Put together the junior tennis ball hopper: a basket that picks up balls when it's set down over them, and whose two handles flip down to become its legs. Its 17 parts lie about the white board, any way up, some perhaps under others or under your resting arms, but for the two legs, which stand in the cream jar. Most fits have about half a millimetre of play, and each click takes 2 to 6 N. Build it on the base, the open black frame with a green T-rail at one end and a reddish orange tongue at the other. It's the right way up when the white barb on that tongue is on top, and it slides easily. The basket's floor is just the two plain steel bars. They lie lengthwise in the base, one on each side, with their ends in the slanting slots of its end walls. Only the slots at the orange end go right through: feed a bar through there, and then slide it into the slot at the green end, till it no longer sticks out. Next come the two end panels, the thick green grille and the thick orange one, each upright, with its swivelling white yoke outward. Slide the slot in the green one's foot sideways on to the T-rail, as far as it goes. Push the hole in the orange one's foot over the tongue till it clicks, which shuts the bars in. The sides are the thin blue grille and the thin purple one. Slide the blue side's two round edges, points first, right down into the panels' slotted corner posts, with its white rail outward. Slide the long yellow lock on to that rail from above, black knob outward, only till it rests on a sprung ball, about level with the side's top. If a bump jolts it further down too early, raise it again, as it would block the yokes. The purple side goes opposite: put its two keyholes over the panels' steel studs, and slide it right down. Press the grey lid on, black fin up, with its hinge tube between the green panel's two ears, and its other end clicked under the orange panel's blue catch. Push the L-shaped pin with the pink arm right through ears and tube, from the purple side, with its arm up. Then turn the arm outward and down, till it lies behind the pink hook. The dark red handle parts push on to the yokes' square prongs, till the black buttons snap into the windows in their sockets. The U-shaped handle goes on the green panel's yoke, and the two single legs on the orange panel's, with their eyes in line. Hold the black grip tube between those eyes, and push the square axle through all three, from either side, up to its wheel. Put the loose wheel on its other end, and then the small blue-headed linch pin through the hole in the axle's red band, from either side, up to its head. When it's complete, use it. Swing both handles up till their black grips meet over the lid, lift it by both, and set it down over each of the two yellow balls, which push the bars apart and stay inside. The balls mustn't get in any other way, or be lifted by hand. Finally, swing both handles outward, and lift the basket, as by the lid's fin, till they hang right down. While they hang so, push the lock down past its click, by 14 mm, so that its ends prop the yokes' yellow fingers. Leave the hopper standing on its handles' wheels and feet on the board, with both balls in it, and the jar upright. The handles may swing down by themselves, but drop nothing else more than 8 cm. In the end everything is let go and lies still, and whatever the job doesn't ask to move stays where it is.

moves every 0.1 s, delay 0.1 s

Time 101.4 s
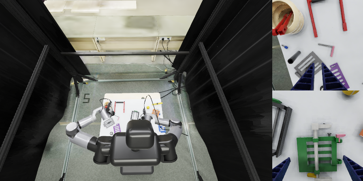C566 R531850311496597525599500516103e589754278 L432815321504596527599500483016e384722264

R501507502
R501505502
R500505501
R500507502
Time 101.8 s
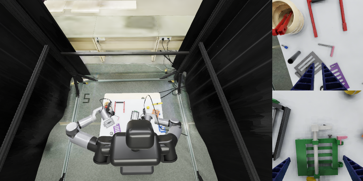C566 R531852312496597525599500516103e588755278 L432815321504596527599500483016e384722264

R500506501
R501505502
R501506502
R501505501
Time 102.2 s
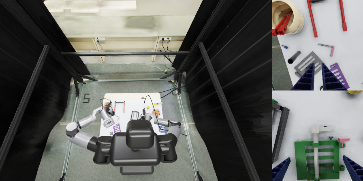C566 R531854313496597525599500516103e587756278 L432815321504596527599500483016e384722264

R501506501
R500507502
R501505501
R500505501
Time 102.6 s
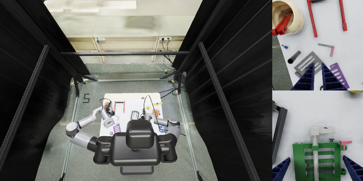C566 R531857313496597525599500516103e586757277 L432815321504596527599500483016e384722264

R500507502
R501506502
R501504501
R500502500
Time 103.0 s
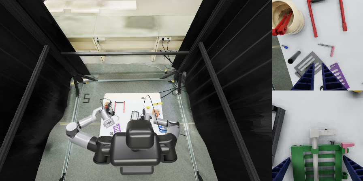C566 R531859314496597525599500516103e585757277 L432815321504596527599500483016e384722264

hold
hold
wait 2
R500500500501500500460
R500500500501500500460
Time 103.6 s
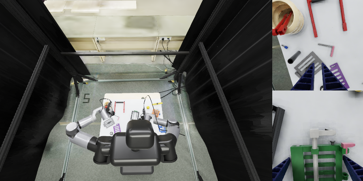C566 R531859314496597526599499516097e585757277 L432815321504596527599500483016e384722264

R500500499500500501460
R500500500500500501460
R500501500500500500460
hold
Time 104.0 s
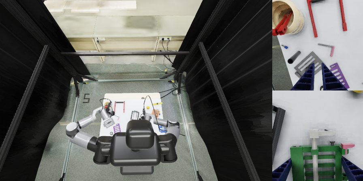C566 R531859314496596526599500517092e585757277 L432815321504596527599500483016e384722264

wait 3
R500495500 L507498499500499497500
R500489500 L515497498500498493500
R500484500499501500490 L525494496500498491507
R499481502 L531492494500498491507
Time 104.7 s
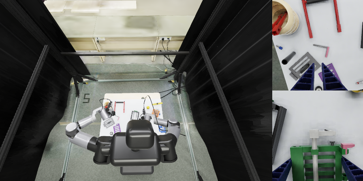C566 R531857313496597526599499517092e586757277 L436814321510596527599494485018e384722264

R499482503500502501490 L531492495501498491500
R499487503498505502490 L532493494500498492505
R499492502496508502490 L534492494500498492505
R499493503496509501490 L535491495501499493500
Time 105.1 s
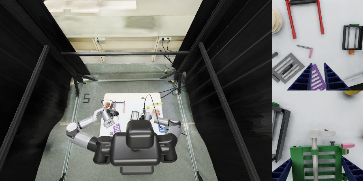C566 R531852313496597523599501512092e588755279 L449811318521594528598481489025e384724264

R497495502495511501490 L534491495501499493500
R496495503494512502490 L535491494500499493500
R497496503494511502490 L533491496501498494500e509520503
R497495503495511502490 L534490496501498493507e510521502
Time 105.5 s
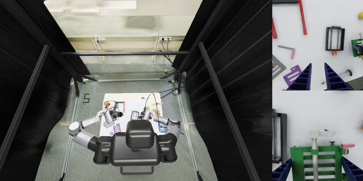C566 R530850313497599515600503497092e586755280 L463807317530591529596472491027e387729266

R496495502494512502490 L535491493500498492507
R496495502494512502490 L533491495501499493500
R496494503494512502490 L534492494501498492500
R495494502494513502490 L535492494500497490500
